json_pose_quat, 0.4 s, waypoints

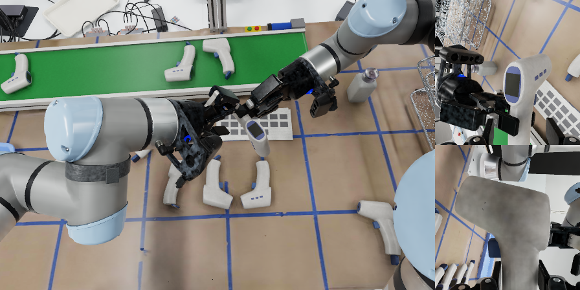R 478 -47 286, -47 86 -17, -16 11 98, 40. L 448 -24 323, 37 -64 -67, -39 55 -74, 58. Camera 178 -13 815, 40 4 -91, -3 -100 -5
{"right": {"position": [0.478, -0.047, 0.286], "rotation": [0.133, 0.221, -0.733, -0.630], "gripper": 0.040}, "left": {"position": [0.448, -0.024, 0.323], "rotation": [0.093, -0.263, 0.876, -0.395], "gripper": 0.058}}

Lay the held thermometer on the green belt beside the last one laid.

{"right": {"position": [0.482, -0.047, 0.286], "rotation": [0.168, 0.168, -0.596, -0.767], "gripper": 0.000}, "left": {"position": [0.486, 0.005, 0.300], "rotation": [0.115, -0.261, 0.750, -0.597]}}
